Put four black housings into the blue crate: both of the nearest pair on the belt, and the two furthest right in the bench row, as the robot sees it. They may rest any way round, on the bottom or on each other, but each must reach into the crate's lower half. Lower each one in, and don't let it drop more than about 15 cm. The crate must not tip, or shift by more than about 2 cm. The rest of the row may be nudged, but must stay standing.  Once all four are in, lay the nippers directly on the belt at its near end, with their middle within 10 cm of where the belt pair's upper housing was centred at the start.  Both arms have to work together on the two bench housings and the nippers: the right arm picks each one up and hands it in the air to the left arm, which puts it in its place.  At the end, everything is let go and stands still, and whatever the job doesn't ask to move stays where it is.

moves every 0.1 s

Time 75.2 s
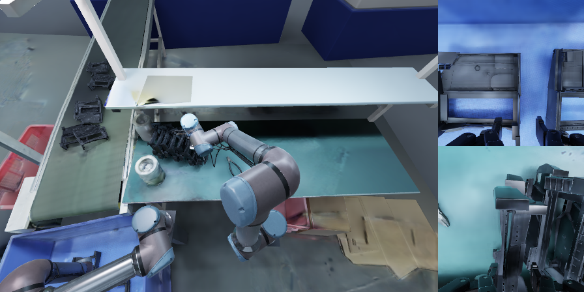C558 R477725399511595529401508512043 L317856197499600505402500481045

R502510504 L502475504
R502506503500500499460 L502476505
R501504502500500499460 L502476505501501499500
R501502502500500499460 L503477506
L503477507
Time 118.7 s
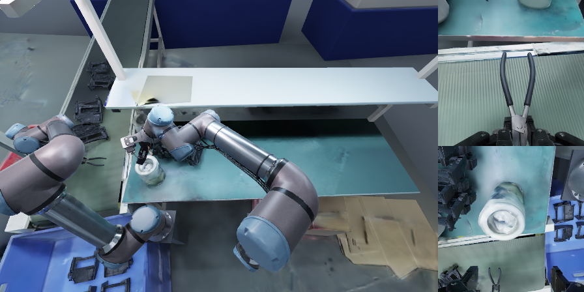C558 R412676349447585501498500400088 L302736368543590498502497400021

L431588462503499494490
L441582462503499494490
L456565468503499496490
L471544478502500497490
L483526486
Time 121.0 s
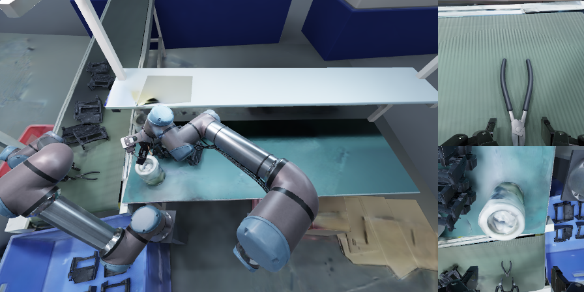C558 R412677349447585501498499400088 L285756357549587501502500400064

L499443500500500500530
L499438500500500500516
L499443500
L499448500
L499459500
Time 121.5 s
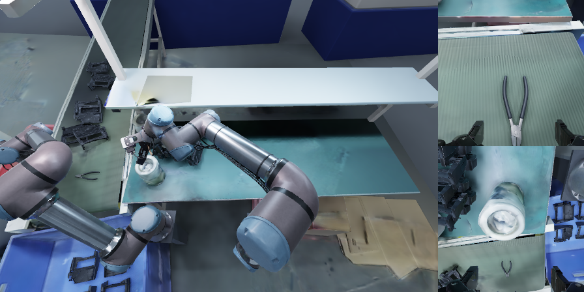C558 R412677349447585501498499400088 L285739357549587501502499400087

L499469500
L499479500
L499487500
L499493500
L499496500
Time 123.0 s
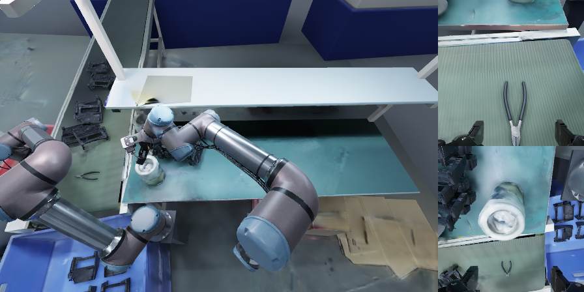C558 R412677349447585501498499400088 L285733357549587501502500400087

hold
hold
hold
hold
hold
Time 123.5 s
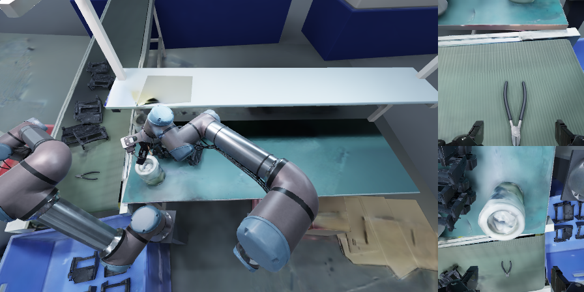C558 R412677349447585501498499400088 L285733357549587501502500400087

done
